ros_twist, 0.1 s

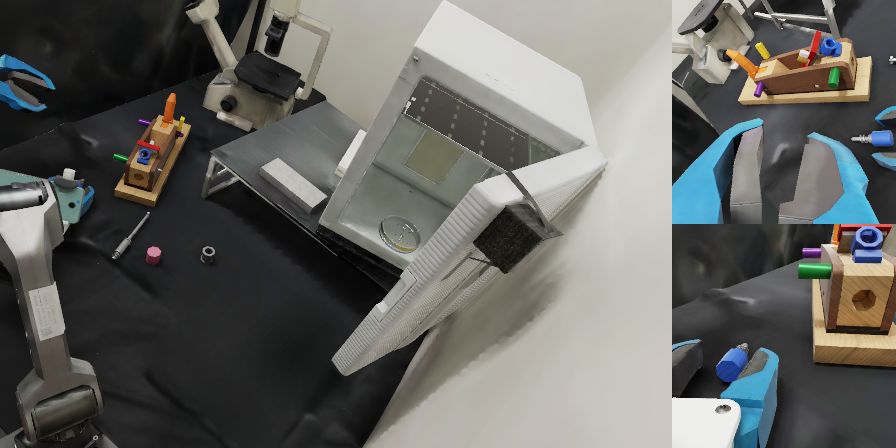R 354 155 20, 84 50 -19, 51 -86 1, 51. L 365 252 200, 78 -40 -47, -61 -63 -48, 30. Camera -174 -509 867, 74 13 -66, 47 -80 37

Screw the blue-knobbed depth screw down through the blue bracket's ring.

right_twist: {linear: {x: 0.000, y: 0.000, z: 0.000}, angular: {x: 0.02, y: 0.00, z: 0.04}}
right_gripper: {position: 0.011}
left_twist: {linear: {x: 0.000, y: 0.000, z: 0.000}, angular: {x: 0.00, y: 0.00, z: 0.00}}
left_gripper: {position: 0.030}
